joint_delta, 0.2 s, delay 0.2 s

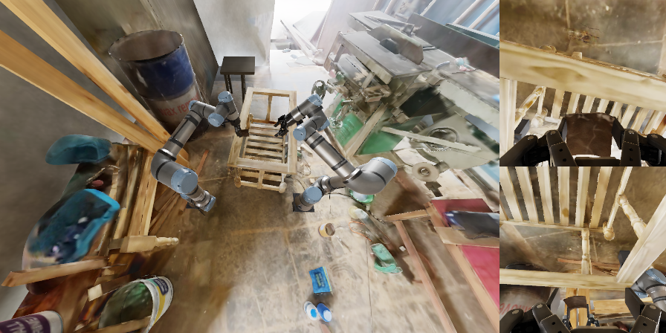R joints -50 -74 -96 -73 118 137, 362 -166 657, -1 61 -79, -100 0 1, 87. L joints -115 -90 -80 -93 80 -122, 396 81 598, 5 -21 -98, 99 12 2, 62. Camera -329 -19 1390, 49 2 -87, 3 -100 -1

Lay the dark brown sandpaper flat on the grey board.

R500500500500500500501 L464475524503495477490
